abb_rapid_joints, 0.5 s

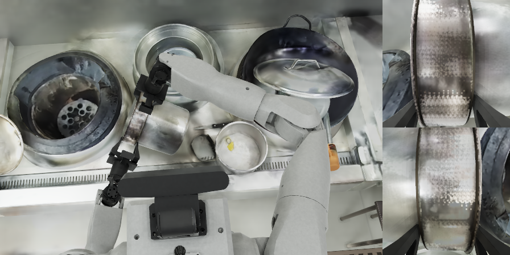R joints -68 -23 79 85 11 15 71, 586 108 248, -6 39 -92, 30 88 36, 57. L joints -29 15 -4 -118 -11 3 7, 464 185 160, 95 -28 -14, -31 -88 -36, 56. Camera 12 -23 1336, 39 -2 -92, -8 -100 -1
T_ROB_R: MoveAbsJ [-67.7,-23.5,79.5,84.7,10.7,15.4,70.6], vmax, fine, tool0;
T_ROB_R: g_MoveTo 56.9;
T_ROB_L: MoveAbsJ [-29.0,15.1,-4.4,-117.8,-11.4,3.1,6.9], vmax, fine, tool0;
T_ROB_L: g_MoveTo 56.5;

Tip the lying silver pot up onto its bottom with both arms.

T_ROB_R: MoveAbsJ [-58.7,-38.3,73.6,99.4,16.0,19.1,48.8], vmax, fine, tool0;
T_ROB_R: g_MoveTo 16.1;
T_ROB_L: MoveAbsJ [-30.6,21.0,-8.2,-123.7,-30.8,6.0,1.7], vmax, fine, tool0;
T_ROB_L: g_MoveTo 15.9;
